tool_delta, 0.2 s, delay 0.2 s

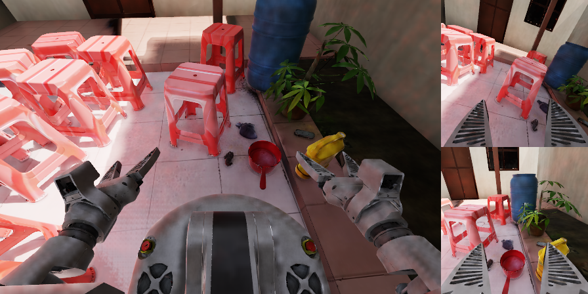R 292 413 309, 0 33 94, 100 2 -1, 119. L -241 422 305, 0 36 93, 94 -33 13, 119. Base. Head 0 50. Camera 881, 0 77 64, 100 0 0

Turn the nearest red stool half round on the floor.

R500500500 L500500500500500500499 B518509501
